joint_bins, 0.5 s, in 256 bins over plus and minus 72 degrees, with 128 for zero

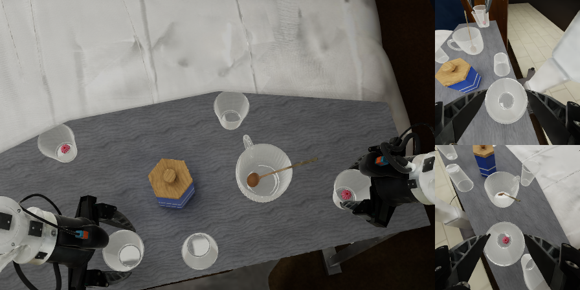R joints -46 30 20 -123 50 10 46, 247 -346 102, 25 43 -87, 86 -51 0, 68. L joints 69 -27 -58 -133 -19 35 -71, 225 62 100, -18 -61 -77, -97 26 2, 69. Camera 73 -65 981, 33 -7 -94, -21 -98 0

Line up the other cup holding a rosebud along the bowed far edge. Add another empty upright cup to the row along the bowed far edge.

128 82 161 158 112 163 149 194 89 102 148 178 139 115 107 193
